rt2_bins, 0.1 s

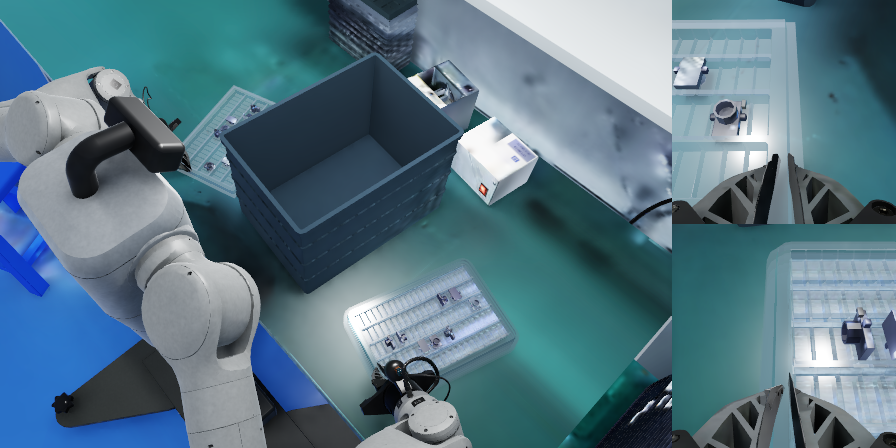R 221 -341 44, 21 68 -70, 96 -29 0, 9. L 226 349 15, 24 -67 -71, -94 -34 -1, 10. Camera -59 -522 1135, 35 38 -86, 75 -67 0

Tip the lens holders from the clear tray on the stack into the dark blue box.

0 128 128 131 128 129 128 255 128 128 131 128 128 128 255
